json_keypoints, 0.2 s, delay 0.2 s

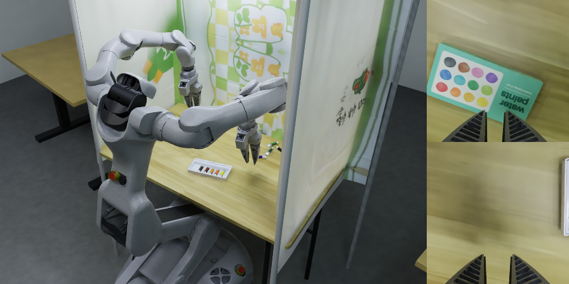R 509 -120 61, 17 -3 -98, -24 97 -7, 27. L 619 315 112, 15 0 -99, -33 94 -4, 19. Camera -808 -994 1235, 64 53 -56, 64 -77 0
{"right": {"points": [487.9, -115.9, 178.8, 514.3, -142.2, 62.3, 503.1, -96.9, 59.0]}, "left": {"points": [601.3, 314.2, 230.5, 612.4, 332.9, 110.9, 625.3, 296.6, 112.7]}}

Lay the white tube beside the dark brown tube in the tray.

{"right": {"points": [566.5, -204.5, 174.5, 590.9, -237.5, 59.3, 581.8, -191.7, 53.9]}, "left": {"points": [601.5, 314.3, 230.6, 612.3, 333.3, 111.0, 625.4, 296.3, 112.7]}}
